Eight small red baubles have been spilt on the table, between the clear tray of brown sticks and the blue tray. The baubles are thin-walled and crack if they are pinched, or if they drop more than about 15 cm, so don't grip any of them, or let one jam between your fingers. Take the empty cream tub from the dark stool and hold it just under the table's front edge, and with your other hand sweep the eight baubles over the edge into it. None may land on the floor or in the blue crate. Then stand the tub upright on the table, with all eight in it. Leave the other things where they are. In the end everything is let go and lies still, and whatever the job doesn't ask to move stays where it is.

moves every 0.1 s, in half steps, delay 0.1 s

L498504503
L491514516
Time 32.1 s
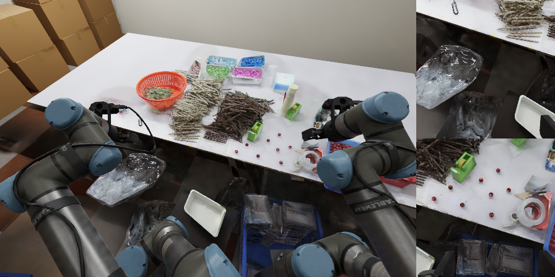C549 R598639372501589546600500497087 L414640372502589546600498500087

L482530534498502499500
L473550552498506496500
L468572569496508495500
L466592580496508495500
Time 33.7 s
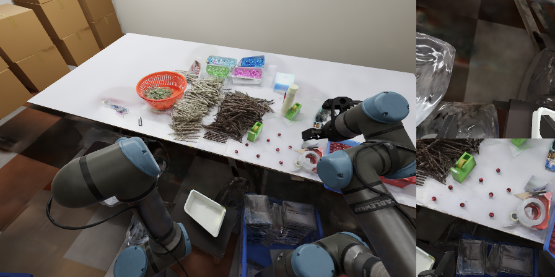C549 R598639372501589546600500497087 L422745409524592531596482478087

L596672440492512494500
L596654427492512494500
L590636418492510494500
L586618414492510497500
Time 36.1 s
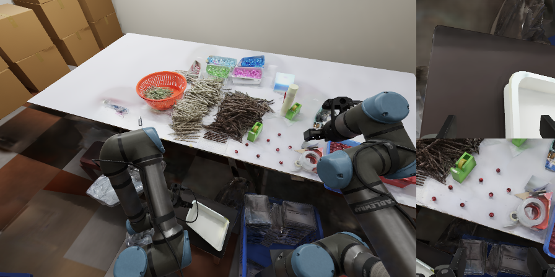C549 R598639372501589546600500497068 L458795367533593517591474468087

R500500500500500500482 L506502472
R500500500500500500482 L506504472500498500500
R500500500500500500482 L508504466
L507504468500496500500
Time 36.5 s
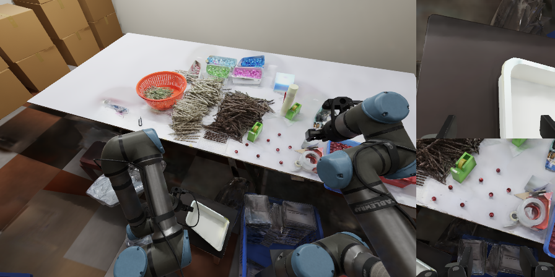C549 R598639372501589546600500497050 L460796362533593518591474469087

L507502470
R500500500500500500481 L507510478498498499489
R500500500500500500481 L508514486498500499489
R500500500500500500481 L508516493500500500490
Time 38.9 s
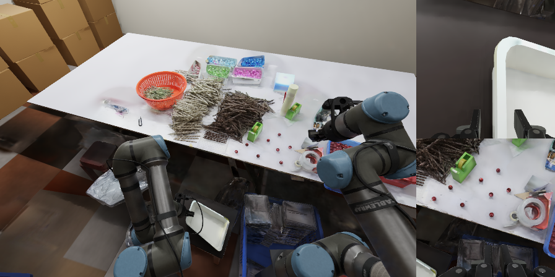C549 R598639372501589546600500497012 L464805359533593518592473470039

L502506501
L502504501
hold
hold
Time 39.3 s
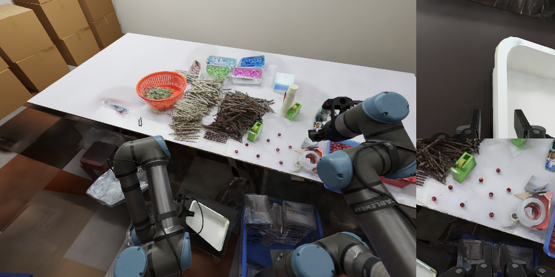C549 R598639372501589546600500497012 L464806359533593518592473470039

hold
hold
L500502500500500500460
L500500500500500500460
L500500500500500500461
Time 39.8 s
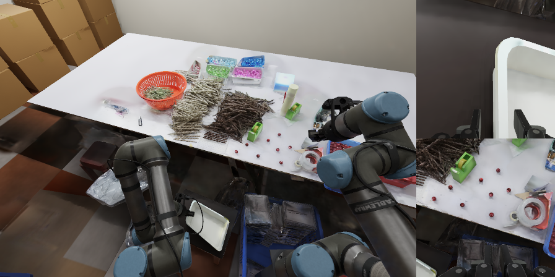C549 R598639372501589546600500497012 L464806359533593518592473470024

L500500500500500500476
L500500500500500500488
L500500500500500500488
L500500500500500500488
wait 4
L503490502
L507480508
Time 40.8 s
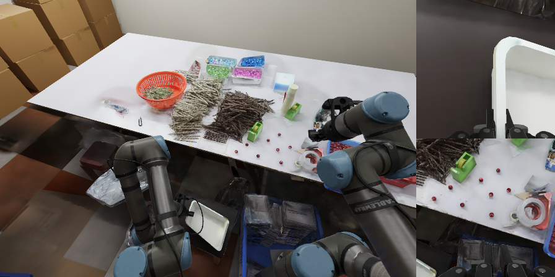C549 R598639372501589546600500497012 L464806359533593518592473470011

L521464526
L530458543
L537456551
L532462547
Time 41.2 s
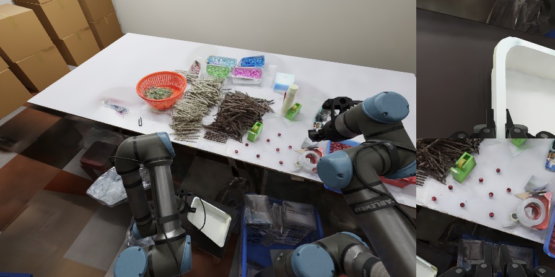C549 R598639372501589546600500497012 L469799365533593518592473470011

L519476527
L507490513
hold
hold
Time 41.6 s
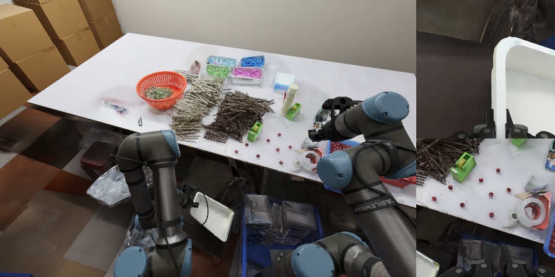C549 R598639372501589546600500497012 L471796369533593518592473470011

L506500509
L512500517
L519492525500498500490
L521482529
L532466544501494498490
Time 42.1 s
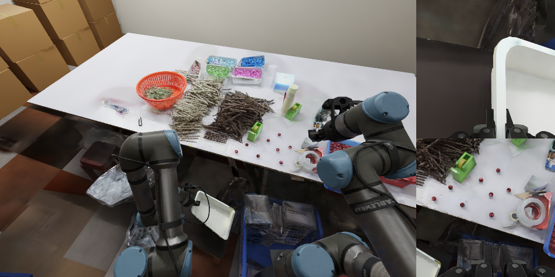C549 R598639372501589546600500497012 L474795372533593518592473471011

L542456557501494498490
L553444573500492500490
L556440578500492500490
L559436581500492500490
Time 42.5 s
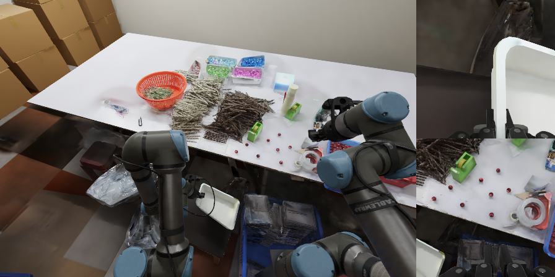C549 R598639372501589546600500497012 L483786384532593519593473475011

L559438578501492498490
L559438581500492500490
L558438579500490500490
L559438581500492500490
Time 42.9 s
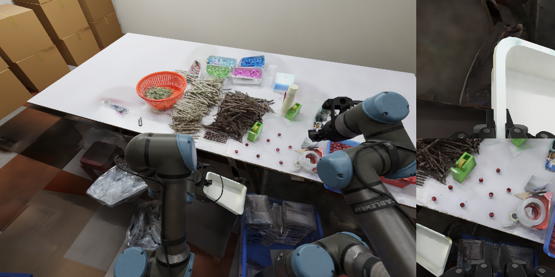C549 R598639372501589546600500497012 L493775398531593521594473481011

L558438579501492498490
L554442574501492498490
L549446568500492500490
L538460549
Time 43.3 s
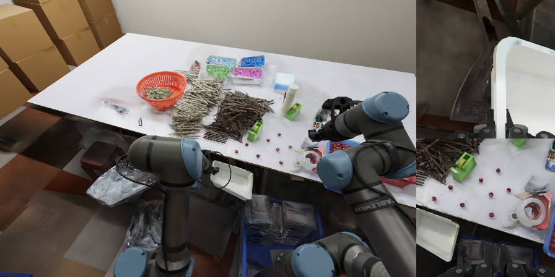C549 R598639372501589546600500497012 L503765412531592523595472486011

L526470538500496500490
L512486517
L506492509
hold
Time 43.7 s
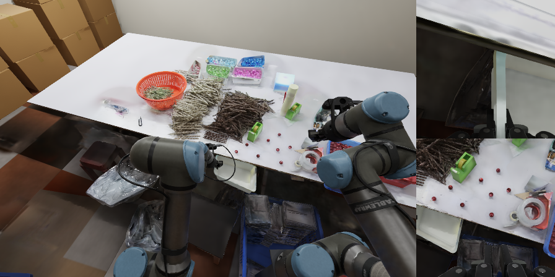C549 R598639372501589546600500497012 L507761416530592523595472487011

hold
R494504508
R481514528496500502500
R461530561490502503500
R438550591484502505500
R416570617481502505500
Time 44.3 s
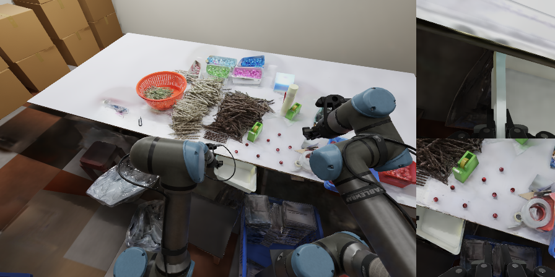C549 R592644381500591542600501496012 L507761416530592523595472487011

R398596631478504506500
R384622638475504503500
R377648635472506504500
R371670626472506504500
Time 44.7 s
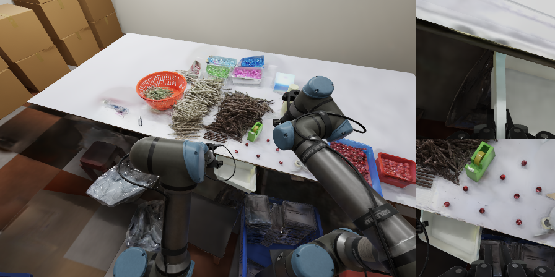C549 R572665405499596527600503493012 L507761416530592523595472487011

R372686611473508502500
R376694594473506499500
R389692573476506499500
R403684552478506499500
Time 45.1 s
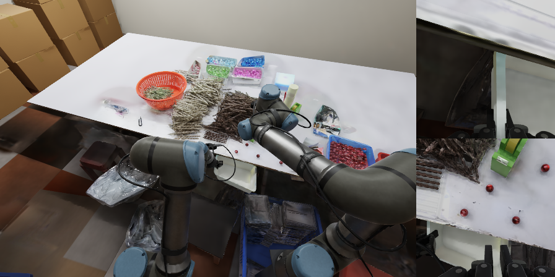C549 R549699423499599510599502489012 L507761416530592523595472487011

R422660533481506498500
R440626519484504498500
R463578512491502498500
R484536505
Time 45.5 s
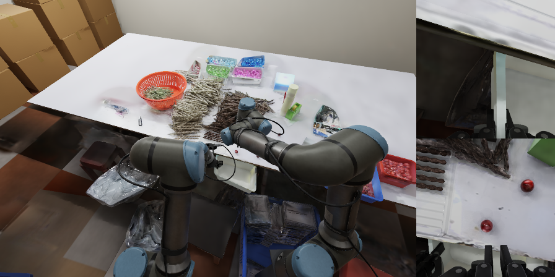C549 R538724427500600500599500485012 L507761416530592523595472487011

R496508502
hold
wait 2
R500510510
R501516518
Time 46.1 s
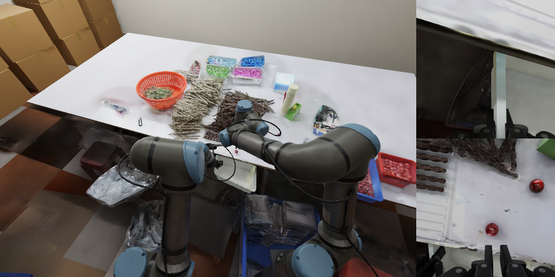C549 R537725428500600500599500485012 L507761416530592523595472487011

R501520526500498500500
R502520527
R502520527500496500500
R504520528
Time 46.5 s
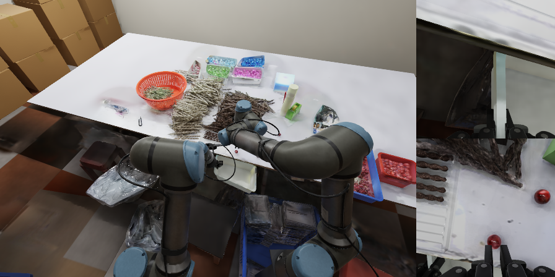C549 R537729432500600500599500487012 L507761416530592523595472487011

R504520528500496500500
R503520525
R503522522500496500500
R503524520
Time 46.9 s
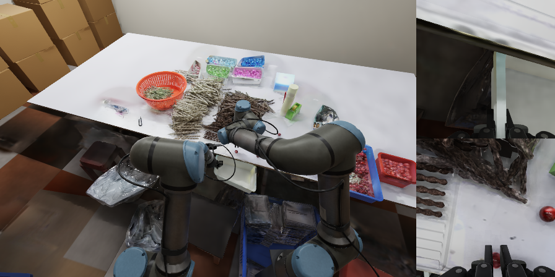C549 R538733437500600500599499489012 L507761416530592523595472487011

R503528512
R501530506
R502524491
R500520480
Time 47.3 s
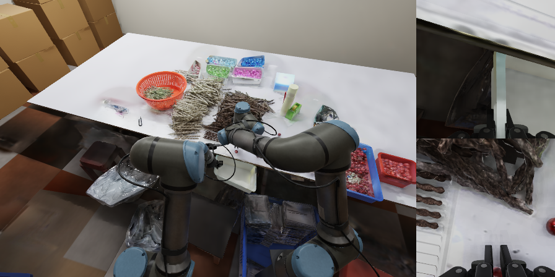C549 R538738438500600500599500489012 L507761416530592523595472487011

R497510470
R496500469
R497496468
R497496468
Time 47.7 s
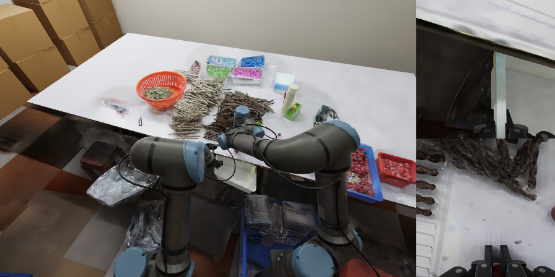C549 R537739432501600500599499489012 L507761416530592523595472487011

R494498468
R495498466
R497498468
R497498470
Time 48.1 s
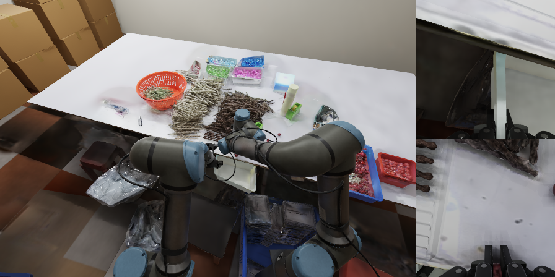C549 R537739426501600500599499489012 L507761416530592523595472487011

R496498469
R496496469
R503482487508510499500
R509468504515520497500
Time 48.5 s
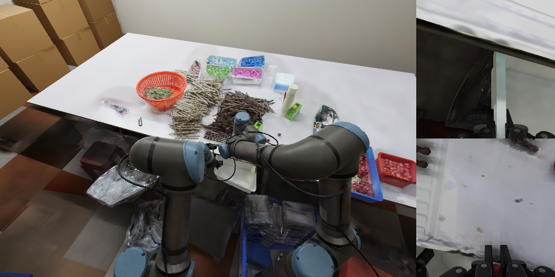C549 R536739421501600501599499488012 L507761416530592523595472487011

R522460527520528493500
R531462539519526492500
R541460552519526492500
R545454557519526495500
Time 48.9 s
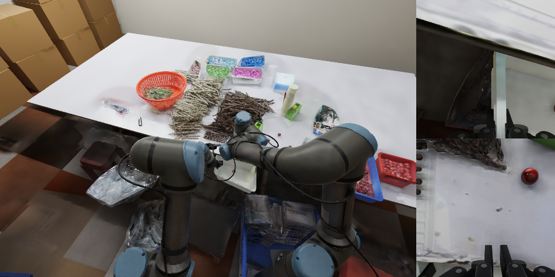C549 R541732427507599512596497472012 L507761416530592523595472487011

R542456554519528495500
R538460549519528495500
R523474530514518495500
R512486514507508498500
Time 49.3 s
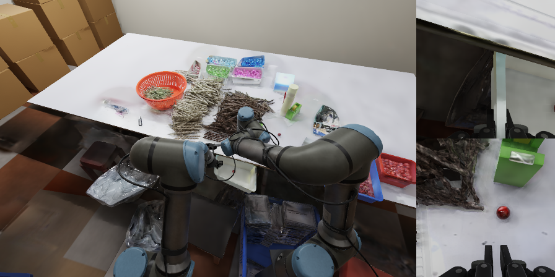C549 R548726436513597522590498456012 L507761416530592523595472487011

R502496501
hold
hold
R507504508503504500500
R513510515504508498500
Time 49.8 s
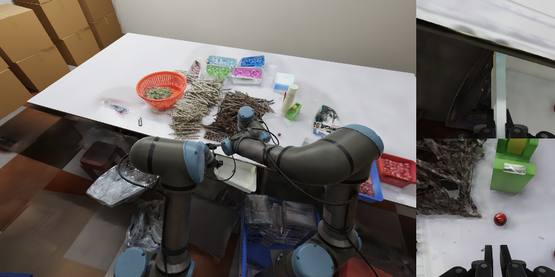C549 R548725436514597522590498455012 L507761416530592523595472487011

R520516523507510498500
R522518524507510498500
R521516526507510498500
R521518521505510496500
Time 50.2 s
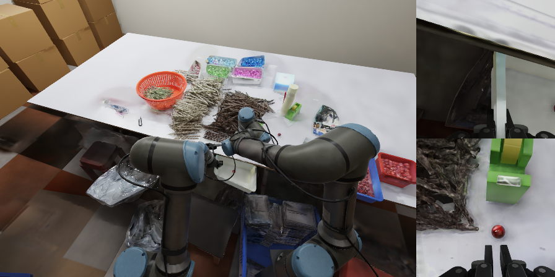C549 R552728440516595525587498450012 L507761416530592523595472487011

R519514522507510498500
R519514522507510498500
R520516523507510498500
R520518523507510498500
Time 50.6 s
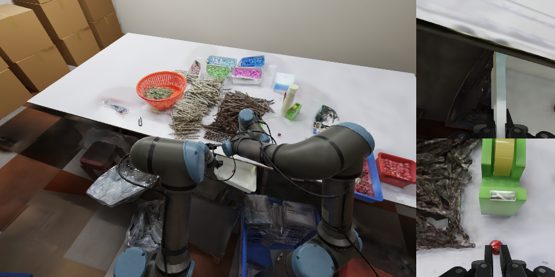C549 R555731444520594528583499445012 L507761416530592523595472487011

R519516522507510498500
R515520519504506498500
R514524518
R509528512
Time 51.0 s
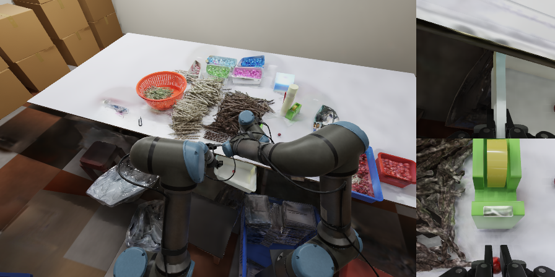C549 R558734448522593530581499441012 L507761416530592523595472487011

R505528506
R495520494499490502500
R486512482496480502500
R483504477495476504500
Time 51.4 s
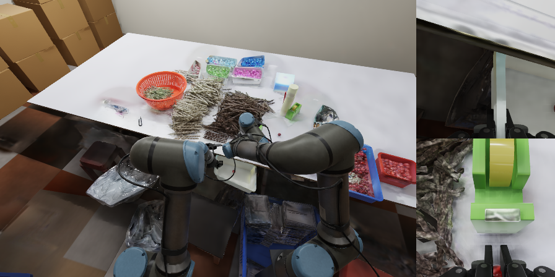C549 R557738447520593530584499446012 L507761416530592523595472487011

R481498475494478505500
R484500475491480506500
R483500472491480506500
R485500473489482504500
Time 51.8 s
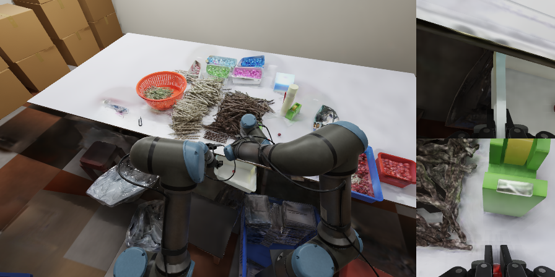C549 R554738443513595528591500458012 L507761416530592523595472487011

R487500470491486506500
R487500470489490504500
R489500469489494504500
R489500469489494504500
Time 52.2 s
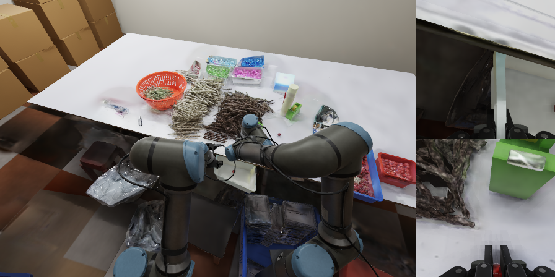C549 R552739437509597522593500464012 L507761416530592523595472487011

R487498467489494504500
R487500467489492504500
R487500470490494503500
R489500472490496503500
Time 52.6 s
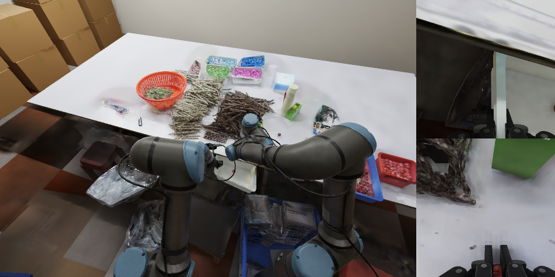C549 R549738431505599516595500468012 L507761416530592523595472487011

R490500470490498503500
R490500467489500504500
R488500466489500504500
R488500466489500504500
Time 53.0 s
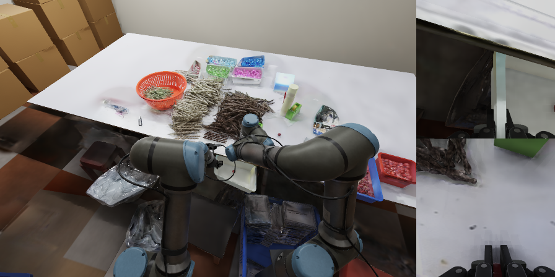C549 R547739426503599509595500469012 L507761416530592523595472487011

R490500467489500504500
R490500467489500504500
R490500470490500503500
R491500476493500502500
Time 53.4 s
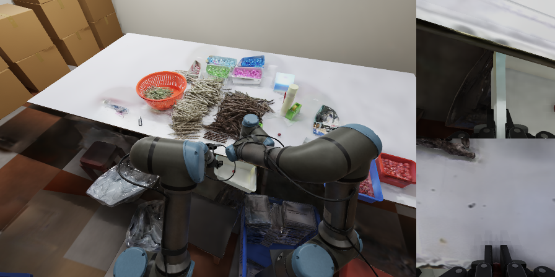C549 R546739420501600503595500469012 L507761416530592523595472487011

R493500482493500502500
R504486491496518502500
R514472501497534500500
R547452514500546500500
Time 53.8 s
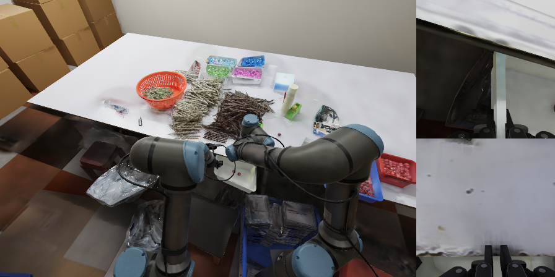C549 R546737418500600500592500460012 L507761416530592523595472487011

R574444521500544500500
R587444524502546501500
R576450523502546501500
R545470514500530500500
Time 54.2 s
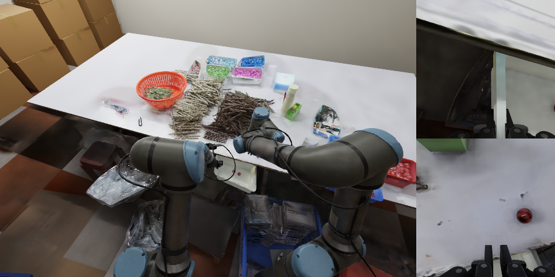C549 R559728421500600500576500436012 L507761416530592523595472487011

R518484506500512500500
hold
hold
hold
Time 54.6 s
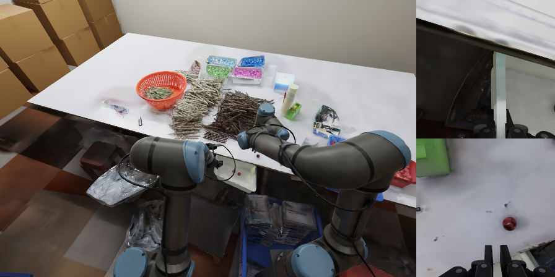C549 R562726422500600500573500431012 L507761416530592523595472487011

hold
R510506503500504500500
R521512506500508500500
R530516507500512500500
R530518507500512500500
R530518507500512500500
R530520507500512500500
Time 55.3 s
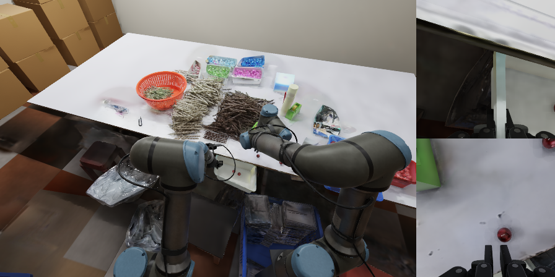C549 R567728424500600500568500426012 L507761416530592523595472487011

R530518507500512500500
R525518507500512500500
R525516507498512499500
R525518507498512499500
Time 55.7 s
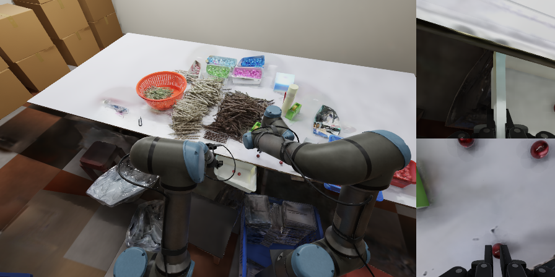C549 R571731425500600500562500422012 L507761416530592523595472487011

R522522507498510499500
R518526506500506500500
R509530504
R504532501
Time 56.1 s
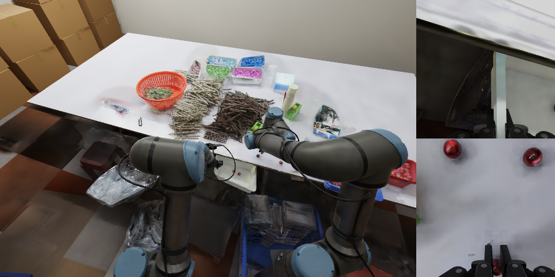C549 R575735426500600500559500419012 L507761416530592523595472487011

R492526491
R484518485
R475508481
R473502482
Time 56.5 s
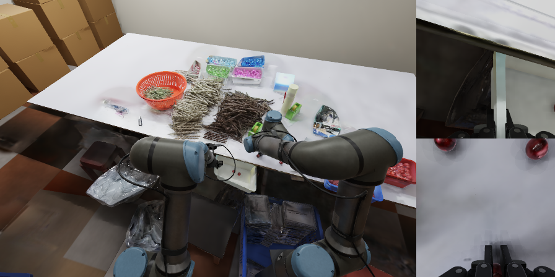C549 R572739424500600500558500419012 L507761416530592523595472487011

R472498481
R473500482
R473500482
R473500482
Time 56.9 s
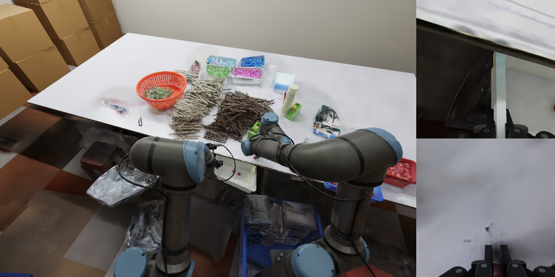C549 R567739421500600500558500419012 L507761416530592523595472487011

R472500481
R475500483
R476500482
R476498482
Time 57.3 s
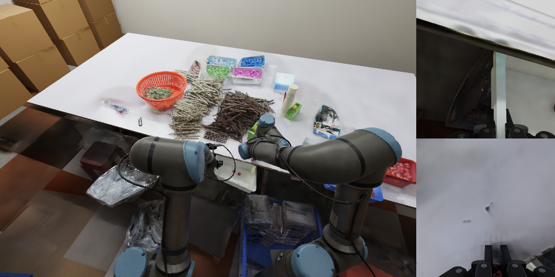C549 R563739417500600500558500419012 L507761416530592523595472487011

R473498479
R473500482
R472500481
R475500483
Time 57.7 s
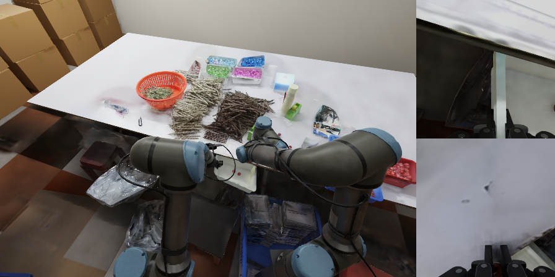C549 R558739414500600500558500419012 L507761416530592523595472487011

R490486497506486502500
R506472509513470503500
R529456537519458505500
R546450555520458503500
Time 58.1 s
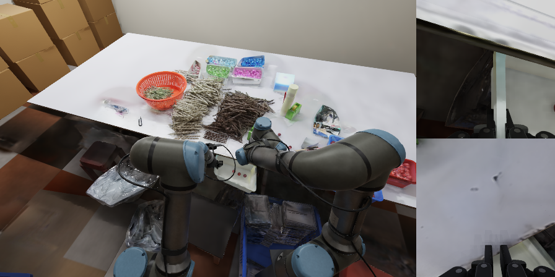C549 R558735415498600506570506429012 L507761416530592523595472487011

R563440576519460505500
R565434583518460503500
R570430589518460503500
R570432586518458503500
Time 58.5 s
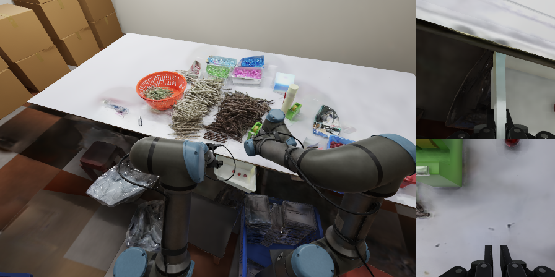C549 R570723429493598517586515450012 L507761416530592523595472487011

R565440577518458503500
R558446569518458503500
R534470541512474501500
R515488519504490501500
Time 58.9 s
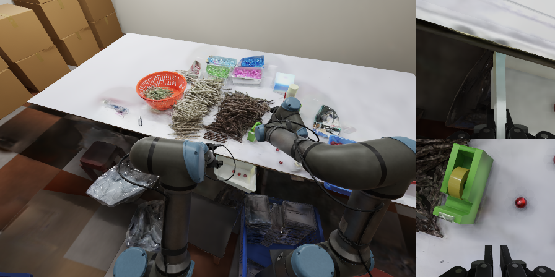C549 R580713442486596525595520475012 L507761416530592523595472487011

hold
hold
hold
hold
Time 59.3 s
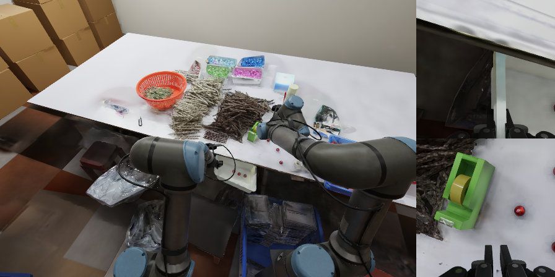C549 R580713442486596525595520475012 L507761416530592523595472487011

L524500495
L581500479
L650502456
L692502430
L685502422
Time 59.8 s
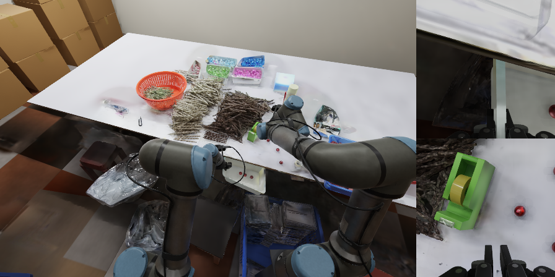C549 R580713442486596525595520475012 L529761410530592523595472487011

L633500438
L561502469
L514504491
L498504499
